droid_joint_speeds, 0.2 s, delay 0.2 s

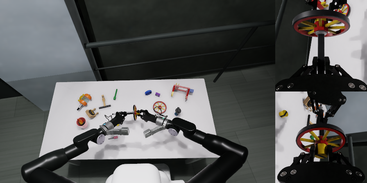R joints 65 57 -93 -108 -9 -4 -4, 451 -34 188, 50 80 -33, 41 12 91, 24. L joints -69 64 98 -121 -10 21 0, 457 61 174, 65 -62 -44, -62 -10 -78, 12. Camera 50 -2 1277, 46 -3 -89, -6 -100 0

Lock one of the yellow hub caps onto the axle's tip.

[-0.14, -0.07, -0.11, 0.14, -0.75, 0.19, -0.58, 0.89, -0.01, -0.01, -0.01, -0.01, 0.00, 0.03, 0.00, 1.00]
